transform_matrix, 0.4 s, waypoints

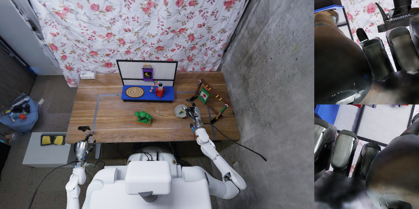R 534 -256 252, 55 80 25, -81 43 39, 81, tips -8 -126 242, -9 -223 241, 9 -149 145, 31 -152 139, 49 -153 126. L 306 435 148, 75 -32 -57, 66 46 60, 35, tips -34 150 227, -34 196 225, -17 159 128, 3 162 122, 21 171 111. Camera -80 -21 1379, 48 -2 -88, -2 -100 1
right matrix: -0.204 -0.813 0.546 0.534 0.419 0.431 0.799 -0.256 -0.885 0.392 0.252 0.252; gripper: 0.081; thumb: -0.008 -0.126 0.242; index: -0.009 -0.223 0.241; middle: 0.009 -0.149 0.145; ring: 0.031 -0.152 0.139; little: 0.049 -0.153 0.126
left matrix: -0.070 0.656 0.752 0.306 0.828 0.459 -0.323 0.435 -0.557 0.599 -0.575 0.148; gripper: 0.035; thumb: -0.034 0.150 0.227; index: -0.034 0.196 0.225; middle: -0.017 0.159 0.128; ring: 0.003 0.162 0.122; little: 0.021 0.171 0.111

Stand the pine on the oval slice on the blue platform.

right matrix: -0.204 -0.812 0.547 0.534 0.420 0.432 0.798 -0.256 -0.884 0.392 0.253 0.252; gripper: 0.083
left matrix: 0.152 0.584 0.797 0.342 0.981 0.009 -0.193 0.340 -0.120 0.812 -0.572 0.163; gripper: 0.034; middle: -0.017 0.158 0.128
